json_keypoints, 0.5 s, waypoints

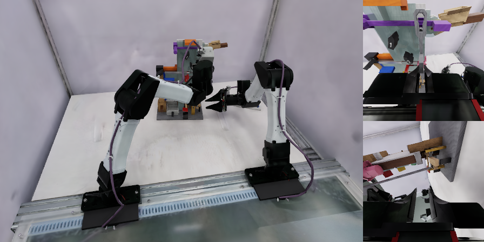R 399 -152 97, 34 93 -15, -19 -9 -98, 32. L 410 -104 272, 99 -14 8, -14 -99 0, 10. Camera -472 137 727, 76 -14 -63, -17 -98 0
{"right": {"points": [357.9, -263.7, 115.1, 404.0, -150.1, 122.7, 393.9, -154.6, 71.5]}, "left": {"points": [291.7, -86.7, 263.1, 408.0, -118.6, 272.3, 412.3, -89.3, 272.3]}}

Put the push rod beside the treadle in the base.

{"right": {"points": [358.1, -263.8, 115.2, 404.0, -150.2, 123.1, 393.9, -154.7, 71.6]}, "left": {"points": [291.1, -84.8, 260.0, 408.1, -111.8, 270.0, 410.9, -92.0, 269.9]}}
